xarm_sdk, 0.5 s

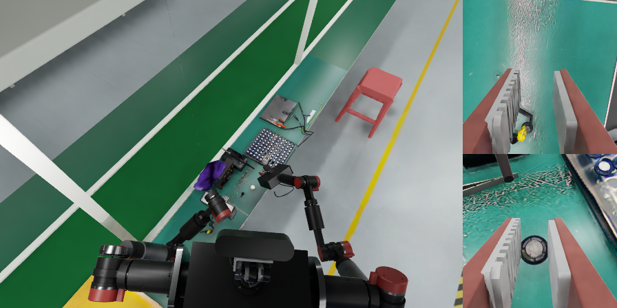R 568 -79 50, 51 44 -74, 66 -75 1, 14. L 331 102 106, 18 -9 -98, -43 -90 0, 18. Camera -93 40 1276, 53 3 -85, 8 -100 1
right.set_servo_cartesian([567.6, -79.3, 49.9, 179.5, -42.5, 41.4])
right.set_gripper_position(169)
left.set_servo_cartesian([331.1, 101.6, 105.9, -179.9, -11.8, -25.6])
left.set_gripper_position(222)

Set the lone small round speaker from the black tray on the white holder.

right.set_servo_cartesian([526.9, -72.1, 43.9, 180.1, -42.3, 54.3])
right.set_gripper_position(104)
left.set_servo_cartesian([331.2, 101.6, 105.9, -179.9, -11.8, -25.6])
left.set_gripper_position(210)
